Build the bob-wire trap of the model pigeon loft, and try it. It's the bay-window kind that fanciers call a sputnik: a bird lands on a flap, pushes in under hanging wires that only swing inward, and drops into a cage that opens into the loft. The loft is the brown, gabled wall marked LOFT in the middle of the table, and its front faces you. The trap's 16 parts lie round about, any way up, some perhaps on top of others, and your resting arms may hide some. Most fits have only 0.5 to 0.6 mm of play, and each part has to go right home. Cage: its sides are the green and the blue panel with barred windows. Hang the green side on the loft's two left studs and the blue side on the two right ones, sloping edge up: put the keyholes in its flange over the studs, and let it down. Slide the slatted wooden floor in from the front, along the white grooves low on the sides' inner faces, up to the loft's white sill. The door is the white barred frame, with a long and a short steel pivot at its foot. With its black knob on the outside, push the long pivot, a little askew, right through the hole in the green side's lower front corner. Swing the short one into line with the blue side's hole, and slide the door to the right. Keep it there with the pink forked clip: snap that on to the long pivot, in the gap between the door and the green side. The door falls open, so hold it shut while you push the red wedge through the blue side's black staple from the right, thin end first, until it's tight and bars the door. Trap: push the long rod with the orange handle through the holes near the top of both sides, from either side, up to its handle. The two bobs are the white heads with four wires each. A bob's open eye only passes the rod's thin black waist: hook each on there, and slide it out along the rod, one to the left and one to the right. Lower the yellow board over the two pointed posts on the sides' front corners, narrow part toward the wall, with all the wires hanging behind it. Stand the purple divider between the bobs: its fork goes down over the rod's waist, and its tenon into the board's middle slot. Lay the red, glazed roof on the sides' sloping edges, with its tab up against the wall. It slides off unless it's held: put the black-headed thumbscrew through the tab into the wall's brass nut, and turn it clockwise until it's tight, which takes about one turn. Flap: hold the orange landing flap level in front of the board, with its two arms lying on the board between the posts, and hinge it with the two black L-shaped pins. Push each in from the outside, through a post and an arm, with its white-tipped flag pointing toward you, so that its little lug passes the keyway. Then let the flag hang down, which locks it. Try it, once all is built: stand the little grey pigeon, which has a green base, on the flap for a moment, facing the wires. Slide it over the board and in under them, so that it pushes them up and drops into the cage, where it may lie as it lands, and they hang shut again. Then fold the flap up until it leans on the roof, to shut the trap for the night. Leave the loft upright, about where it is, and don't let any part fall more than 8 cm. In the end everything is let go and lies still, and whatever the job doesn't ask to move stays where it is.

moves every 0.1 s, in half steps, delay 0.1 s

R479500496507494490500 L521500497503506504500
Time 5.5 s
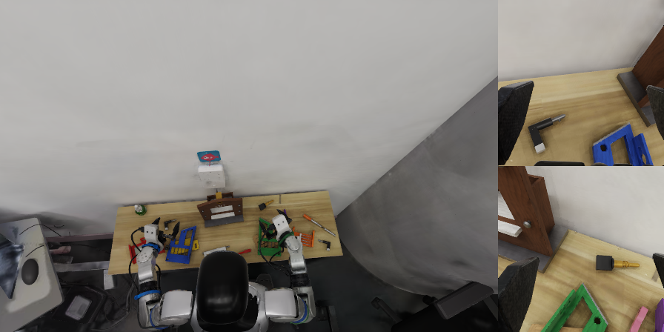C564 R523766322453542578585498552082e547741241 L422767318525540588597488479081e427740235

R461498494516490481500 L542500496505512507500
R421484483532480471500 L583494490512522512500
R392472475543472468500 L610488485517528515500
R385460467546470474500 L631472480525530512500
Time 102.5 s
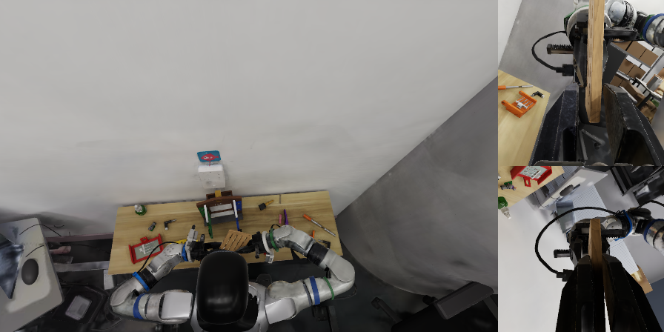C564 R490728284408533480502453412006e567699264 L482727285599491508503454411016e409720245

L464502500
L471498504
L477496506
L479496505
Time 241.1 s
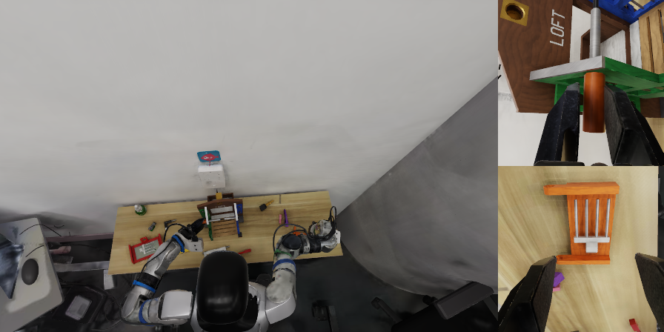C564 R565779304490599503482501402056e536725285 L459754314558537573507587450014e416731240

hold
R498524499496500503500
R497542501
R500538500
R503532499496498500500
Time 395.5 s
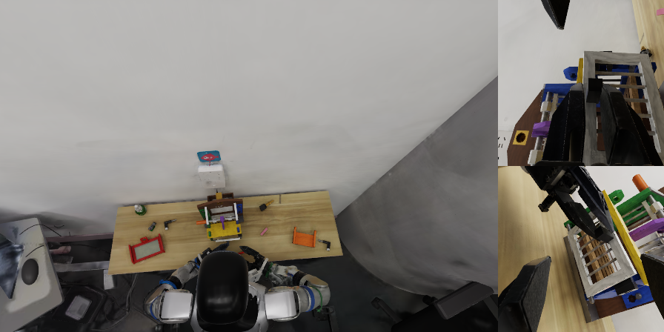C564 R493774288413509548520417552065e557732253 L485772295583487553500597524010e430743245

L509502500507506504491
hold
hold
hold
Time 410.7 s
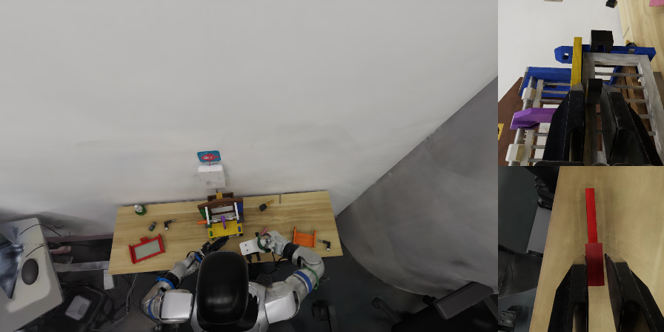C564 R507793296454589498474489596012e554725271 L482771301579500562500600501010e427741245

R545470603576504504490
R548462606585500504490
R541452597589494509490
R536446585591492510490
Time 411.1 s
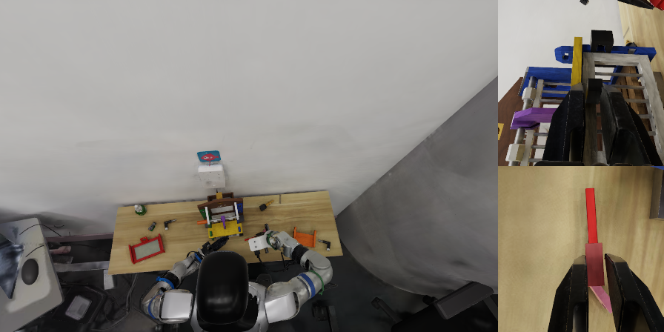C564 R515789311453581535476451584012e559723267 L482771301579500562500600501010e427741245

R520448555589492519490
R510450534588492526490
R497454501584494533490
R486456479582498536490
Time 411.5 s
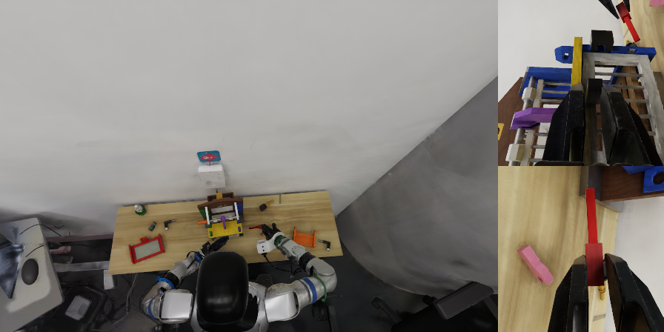C564 R518783317443547567484413547012e560725261 L482771301579500562500600501010e427741245

R482456464575498533490
R484454461568498525490
R492462467554498513490
R490470471540496509490
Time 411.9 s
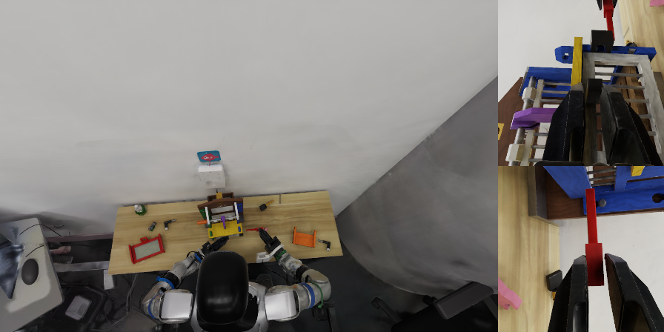C564 R514775310438506578502400508012e557731256 L482771301579500562500600501010e427741245

R494482481522496504490
R499494488509498500490
R501500494
R501502494
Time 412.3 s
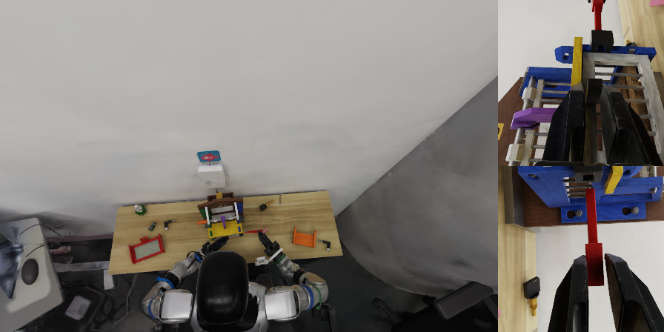C564 R514773309438497578503400498012e556733255 L482771301579500562500600501010e427741245

R501500494
R500502496
hold
hold
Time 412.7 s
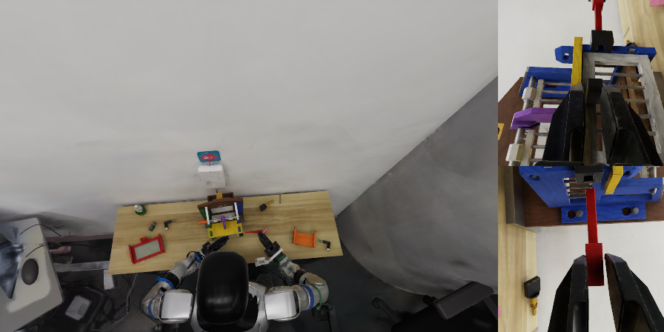C564 R514773308437497578503400498012e556733254 L482771301579500562500600501010e427741245

hold
R494500499500498500490
R489500499
R491500500
R493500501
R496500503
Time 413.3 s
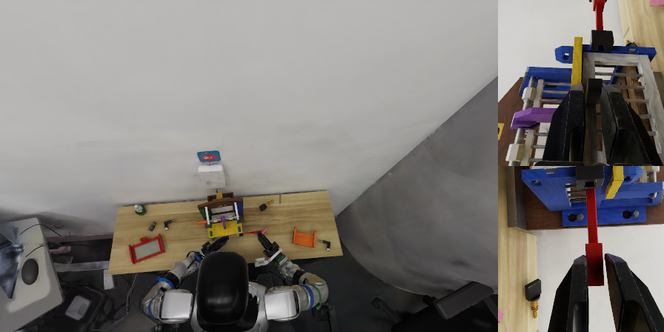C564 R513773308437497577503400499012e555733255 L482771301579500562500600501010e427741245

R496500503
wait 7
R498500499
R495500497499498497490
R492500498
R488498496
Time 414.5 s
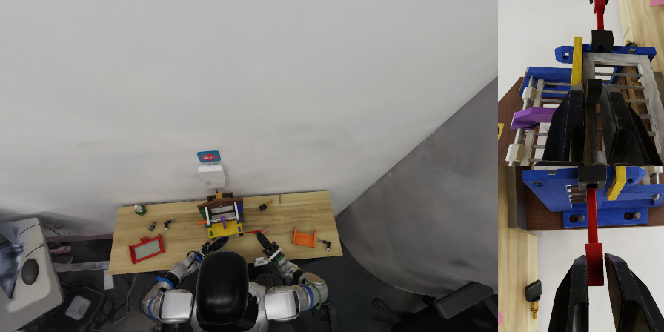C564 R512773308436498577502400499012e555733255 L482771301579500562500600501010e427741245

R488500496
R487500496
R491500496
R495500497
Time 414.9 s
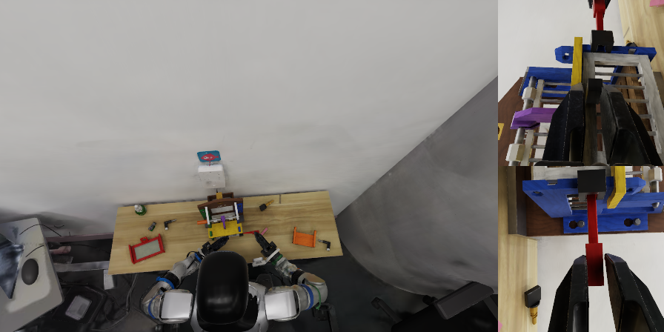C564 R510773308436498577501400499012e555734255 L482771301579500562500600501010e427741245

hold
hold
R493500496
R488500496
R484500496
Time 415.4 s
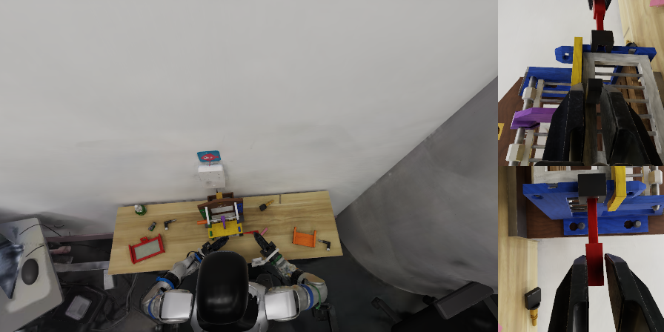C564 R509773308436498577501400499012e555734255 L482771301579500562500600501010e427741245

R484500496
R484500496
R482500496
R487500498
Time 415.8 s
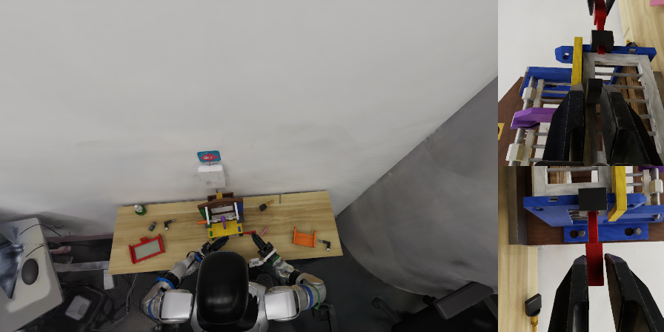C564 R506773307436498577502400499012e554735254 L482771301578500562500600501010e427741245

R494500499
hold
hold
R492500498
R486500497
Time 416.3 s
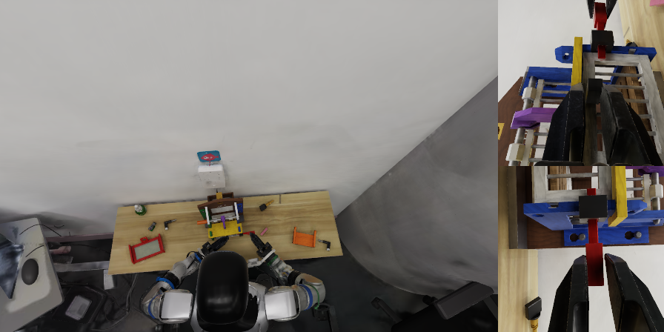C564 R505773307436498577502400499012e553735254 L482771301578500562500600501010e427741245

R483500498
R481498497
R483500498
R483500498
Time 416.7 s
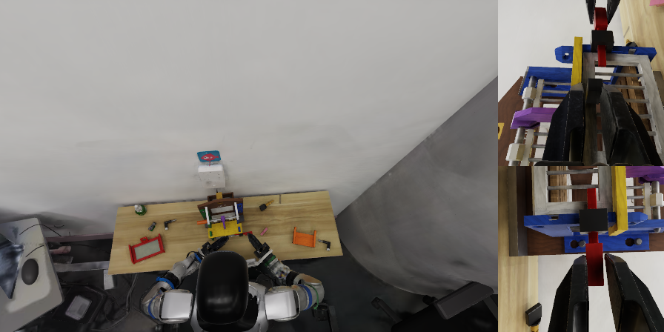C564 R503774307436498577501400499012e553736254 L482771301578500562500600501010e427741245

R486498497
R483498498
R479498496
R481498497499492502490
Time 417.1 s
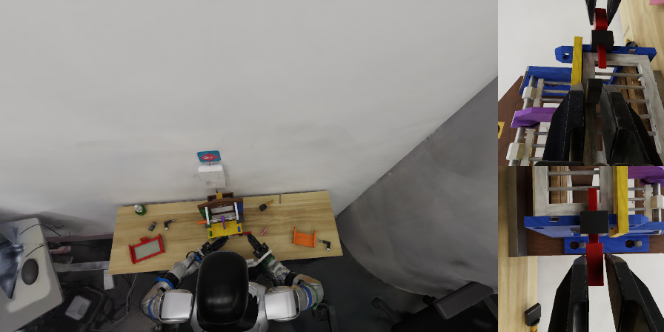C564 R502774307437498578500400498012e552736254 L482771301578500562500600501010e427741245

R485498499501486503490
R483498498498484504490
R484500496498486504490
R484498496498496504490
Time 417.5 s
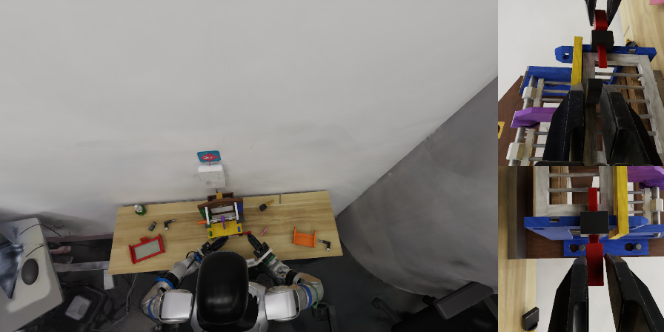C564 R502774307433498575500400497012e552736255 L482771301578500562500600501010e427741245

R487500496498502504490
R487498496498508504490
R485498495498510504490
R484498496498504504490
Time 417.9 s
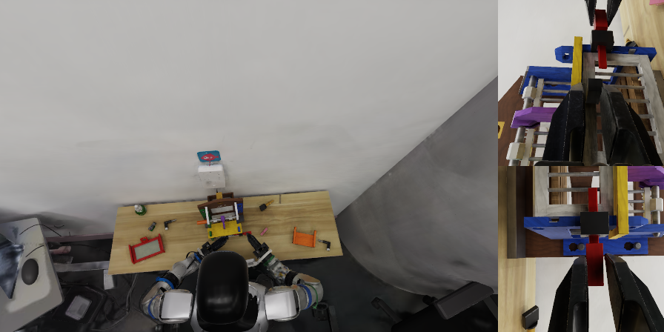C564 R502773307438497578500400497012e552736254 L481771301578500562500600501010e427741245

R486498497498496504490
R486498497496488503490
R487498500496484503490
R485498499496484503490
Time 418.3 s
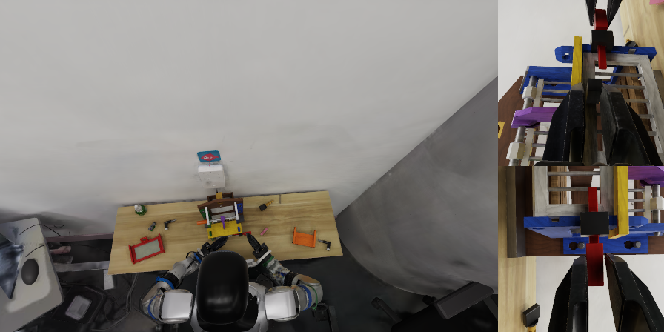C564 R502773307435498576500400497012e552736254 L481771301578500562500600501010e427741245

R484500496498488504490
R484500496498496504490
R487500496498502504490
R487498496498508504490
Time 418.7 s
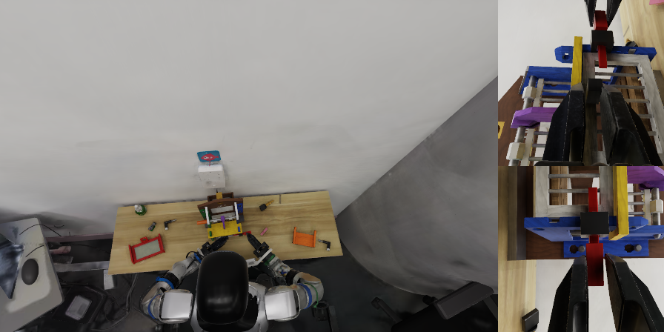C564 R502773307435498576500400497012e552736255 L481771301578500562500600501010e427741245

R487496496498510504490
R486498497498506504490
R486498497
R486498497
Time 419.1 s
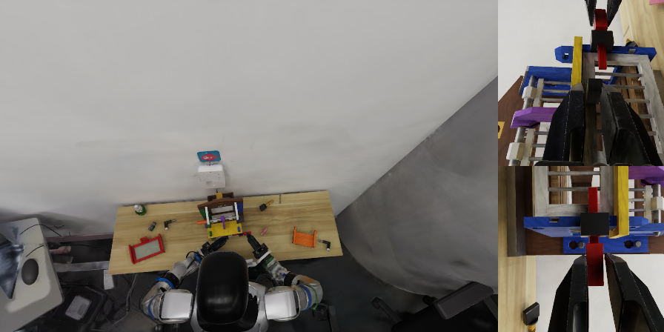C564 R502773307438498579500400497012e552737254 L481771301578500562500600501010e427741245

R486498497
R486498497
R486498497
R486498497
R486498497
R486498497
R486498497
R486498497
R486498497
R486498497
R486498497
R486498497
R492498498 L500502500500500500514
R498500499499500502490 L500502500500500500513
L489500490500500500510
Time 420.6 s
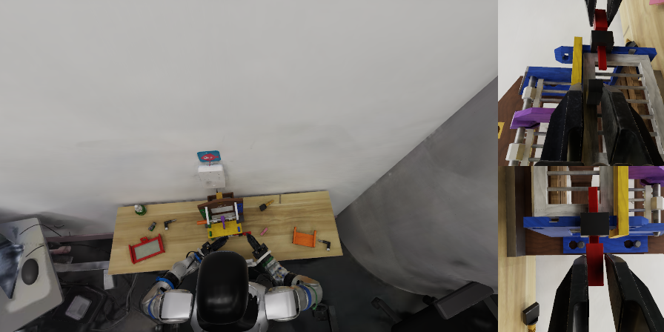C564 R502773307438497579500400497012e552737254 L483770302578498562501600502019e426741244

L471506477
L469504473
L470500479
L479500488
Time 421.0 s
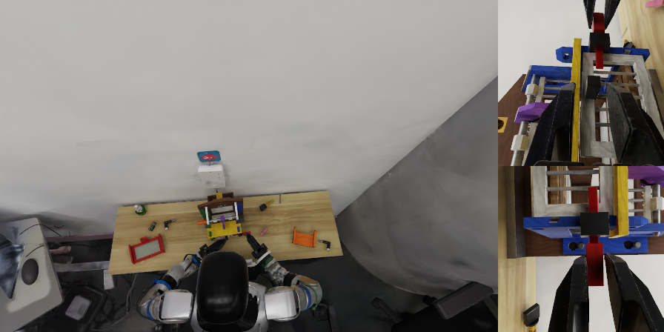C564 R502773307439497579500400497012e551737253 L478771298579499562500600501020e425740243

L487500494
L493500496
L493502496
L493502496
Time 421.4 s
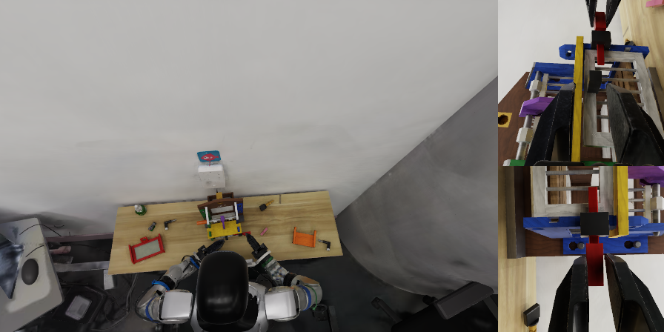C564 R502773307439497579501400497012e551737253 L478771297579499562501600501020e424739242

L493502496
L495502497
hold
hold
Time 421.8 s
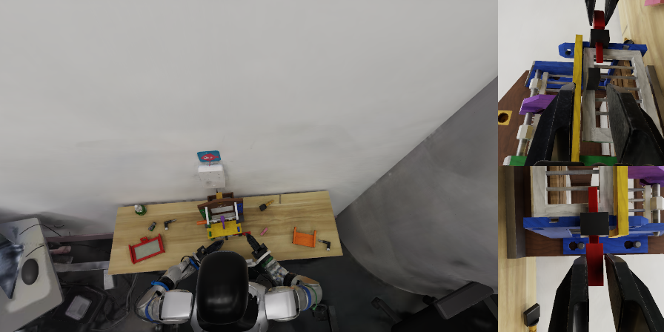C564 R502773307439497579501400497012e551737253 L477771297578499562500600501020e424739242

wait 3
R498500499500498500514
R498500499500498500512
R498500499500498500509
R504496502
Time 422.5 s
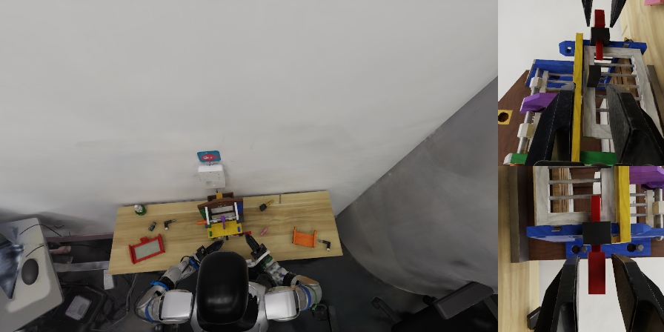C564 R501774307438498578501400499022e551737253 L477771297578499562500600501020e424739242

R504498500
R504498500
R510498494
R513500487
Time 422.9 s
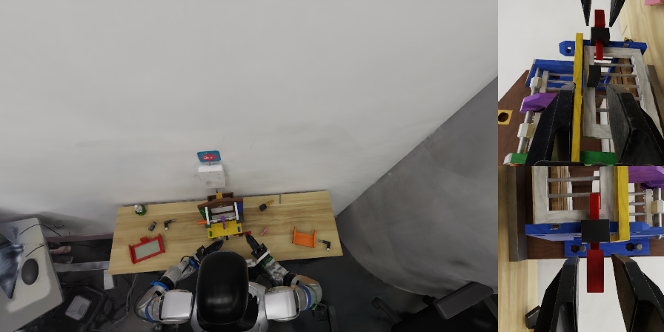C564 R502774306438498578500400497022e552737253 L477771297578499562500600501020e424739242

R513500482
R510502485
R510500485
R510502485
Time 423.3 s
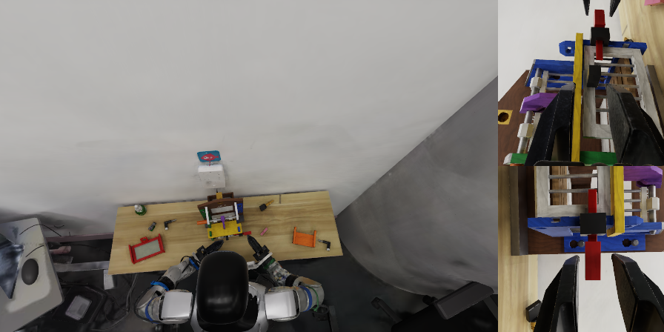C564 R503773304438497578501400497022e553736252 L477771297578499562500600501020e424739242

R511502483
R510502485
R508502488
R504502493
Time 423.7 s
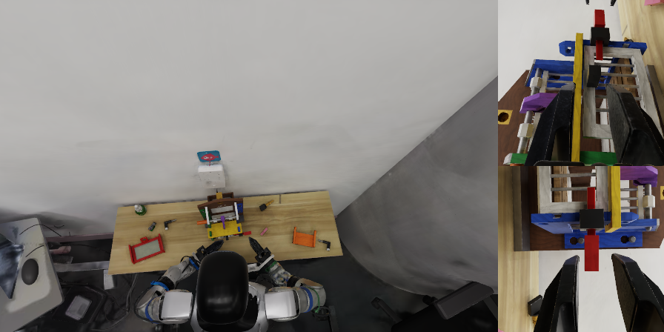C564 R505773302438497578501400497022e554736251 L477771297578499562500600501020e424739242

R502502496
R502502496
R502504496
R502502496
R502502496
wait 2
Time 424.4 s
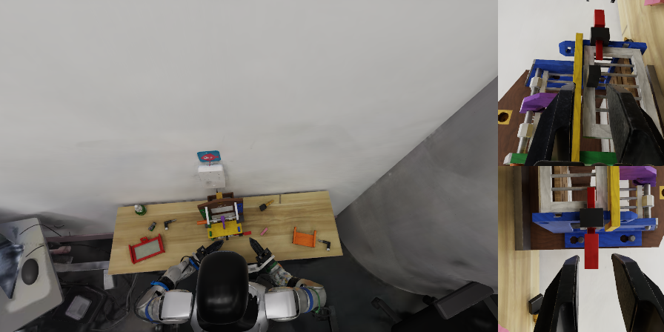C564 R505773302438497578501400497022e554735251 L477771297578499562500600501020e424739242

hold
hold
R500502500500500500528
R500502500500500500527
R500500500501500498515
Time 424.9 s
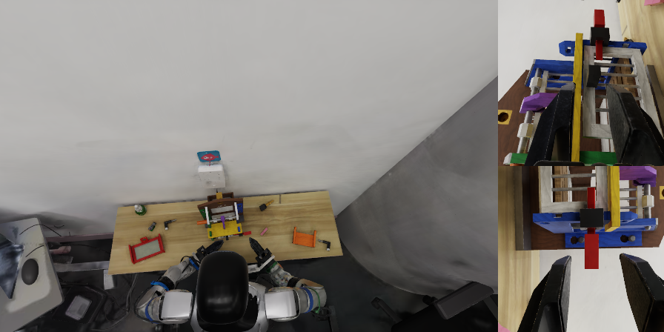C564 R505774302438498578500400497048e554735251 L477771297578499562500600501020e424739242

hold
hold
hold
hold
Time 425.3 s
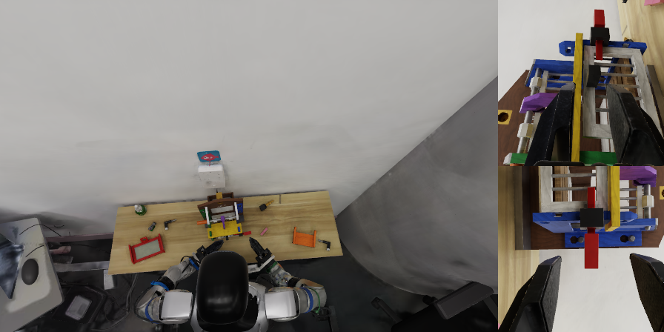C564 R505774302438498578500400497049e554735250 L477771297578499562500600501020e424739242

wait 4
R513502506499508502500e501500498
R537502520497518501500e502498496
R549502527496524503500e504498496
R539500521499518502500e504498497
R522498515502510501500
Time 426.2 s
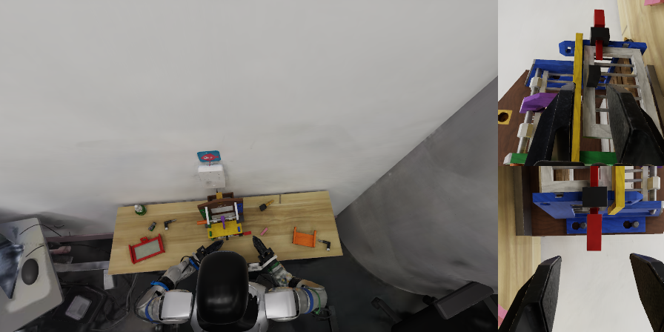C564 R510774304444498583500400498049e554735250 L477771297578499562500600501020e424739242

R512500508
R508500506
R506498505
R505498507
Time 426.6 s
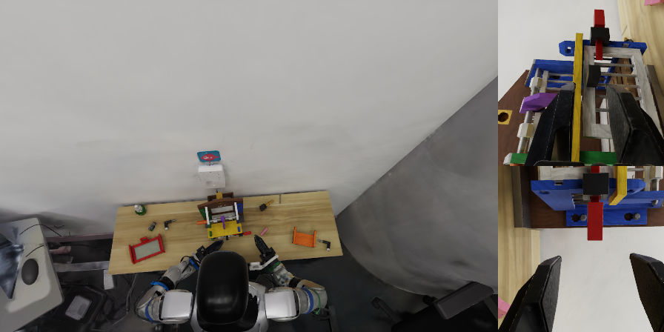C564 R511774304445498584500400498049e555735250 L477771297578499562500600501020e424739242

R504498504
R503498504
hold
hold
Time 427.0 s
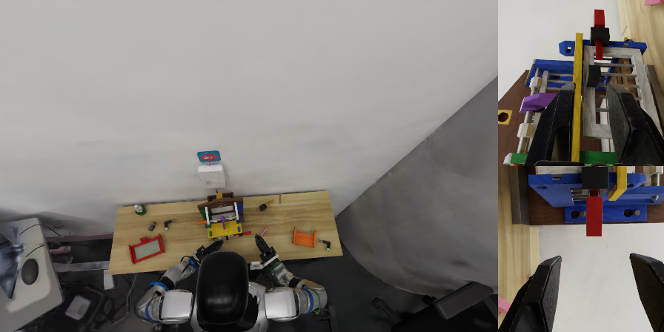C564 R512774305447498585501400498049e554735250 L477771297578499562500600501020e424739242

hold
R501498503499502502500e500500500
R504494511500508504500e497502501
R508484524501514512500e495504502
R515478537505522518500e491508504
R523470547505532525500e488510505
R532466552505538530500e484512505
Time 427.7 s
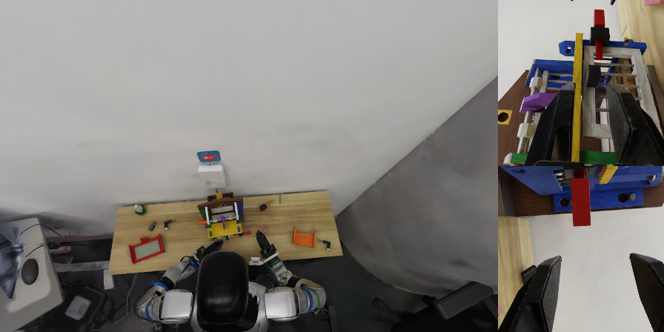C564 R514770311460491591511401495049e553737251 L477771297578499562500600501020e424739242

R546464556504546533500e484512505
R551462559505550540500e481514506
R559466556503556544500e478514509
R568470552500560549500e475514510
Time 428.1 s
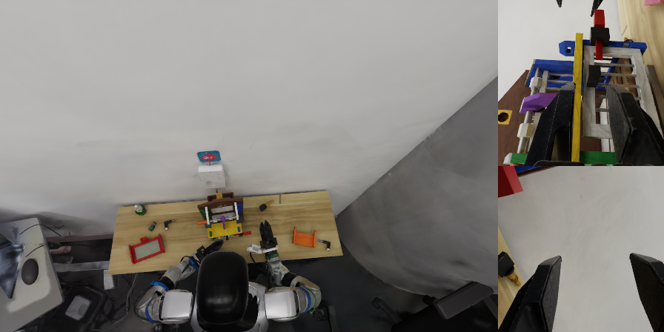C564 R522765320488484598529405488049e550739252 L477771297578499562500600501020e424739242

R574478544498562553500e475514510
R573488532496562558500e473514509
R572498522495564560500e471514510
R564510511491562563500e468514511
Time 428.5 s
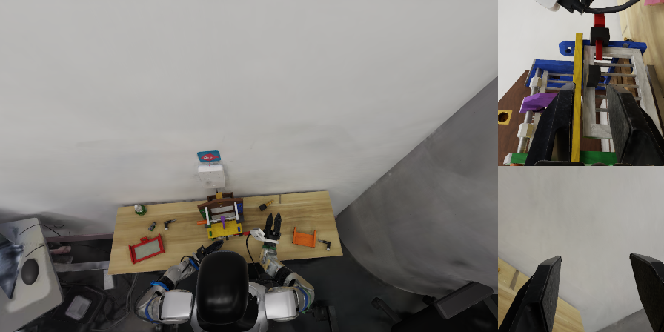C564 R534764325530490595552418476049e545741253 L477771297578499562500600501020e424739242

R552522503489560566500e468514511
R540532495486558569500e468512511
R526540488483554570500e468510511
R509544482483550570500e469508509
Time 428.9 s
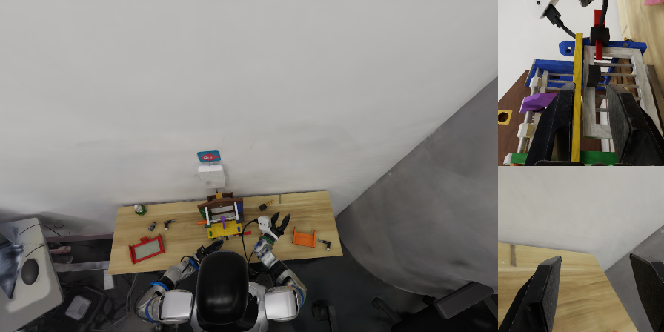C564 R541770324561517578569440460049e539743254 L477771297578499562500600501020e424739242

R493546479480544571500e469508509
R477544479480538571500e469506509
R463540480481534569500e470506507
R453534481483530565500e471504508
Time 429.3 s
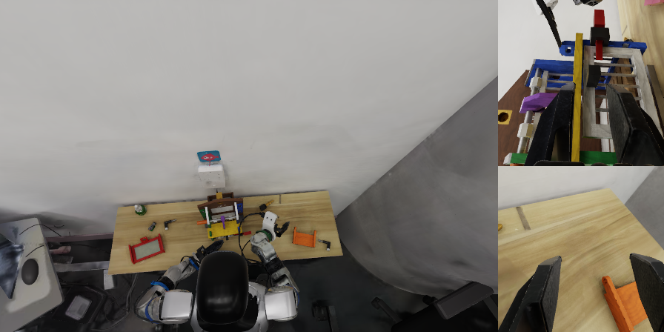C564 R539778319564552556576464446049e534745256 L477771297578499562500600501020e424739242

R444528483484524564500e471504508
R440520486486520560500e475502505
R438514489488514555500e475502505
R441506493491512549500e479502505
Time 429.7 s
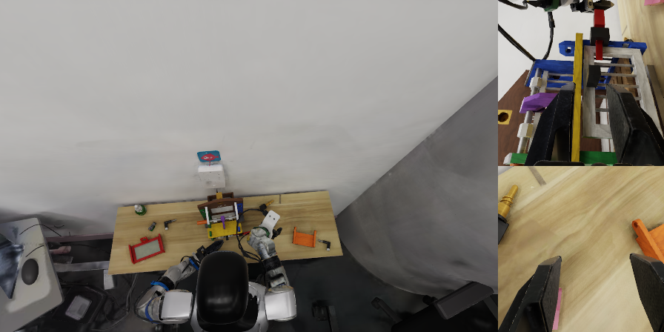C564 R530783315549577541576485437049e529745256 L477771297578499562500600501020e424739242

R446500496493508541500e482500505
R452496498496506534500e484500505
R462494501498502526500e487500503
R471494504500500518500e492500503
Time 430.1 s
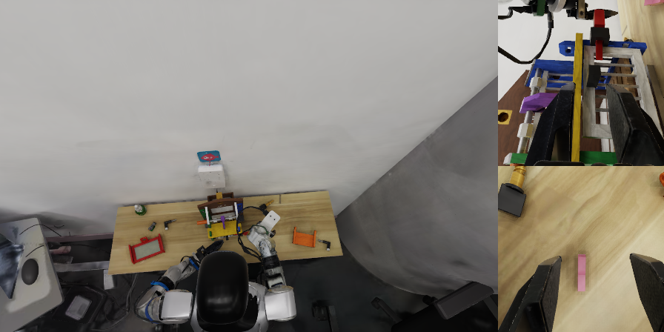C564 R523784314534588534574497433049e527746257 L477771297578499562500600501020e424739242

R479492505502498510500e494500504
R486492506503496504500
R487492507
R487492507
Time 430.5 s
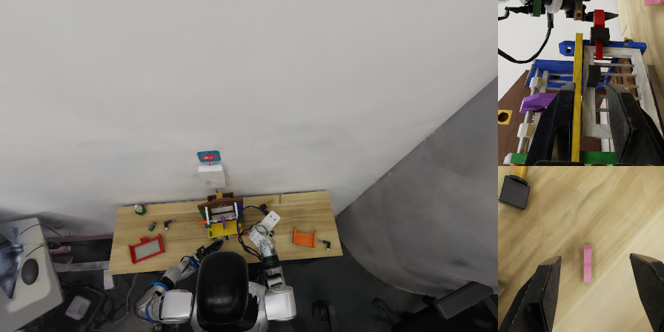C564 R522784313531589533574499432049e526746257 L477771297578499562500600501020e424739242

R487492507
R488494505
R492496503
R495498502
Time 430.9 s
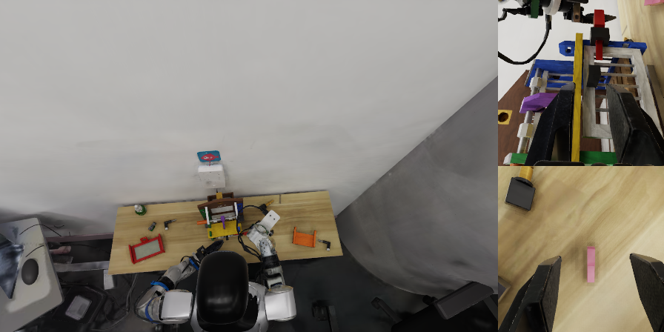C564 R522784314531589534574500433049e526746257 L477771297578499562500600501020e424739242

hold
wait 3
R496506494496502504500e497500501
R488514479486506511500e491500500
R487518473480508513500e491500500
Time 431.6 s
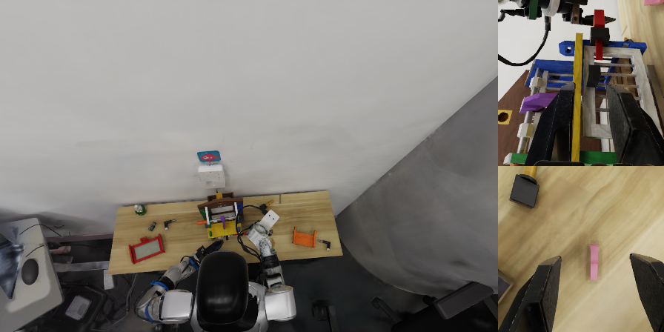C564 R520784313528590533574501433049e526746257 L477771297578499562500600501020e424739242

R494514481487508509500e495500502
R500508491494504504500
R502504496
R504504497
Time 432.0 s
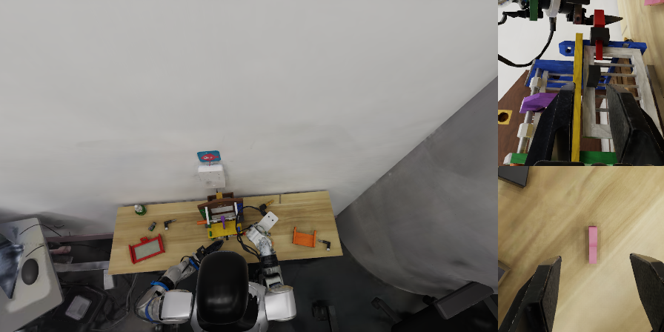C564 R519785311525593527573500432049e525746257 L477771297578499562500600501020e424739242

R504504497
R504502497
R504502497
hold
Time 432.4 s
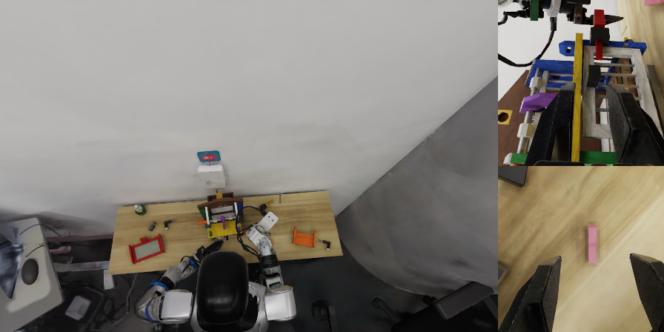C564 R519786311526593526572500431049e525746257 L477771297578499562500600501020e424739242

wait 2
R504520504500500500477
R507534508500500500477
R509536509499502497487
R512528512
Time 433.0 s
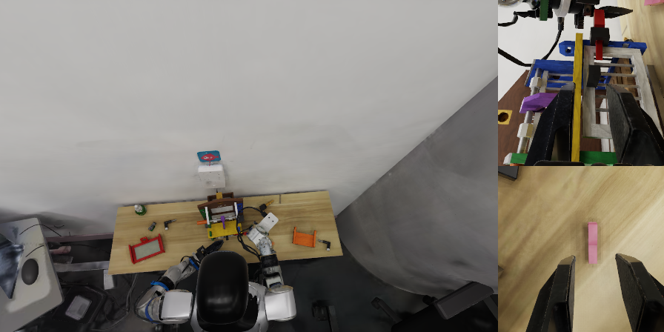C564 R519790311524594525572500430027e525745257 L477771297578499562500600501020e424739242

R510524512
R508520511
R507514508
R509512509
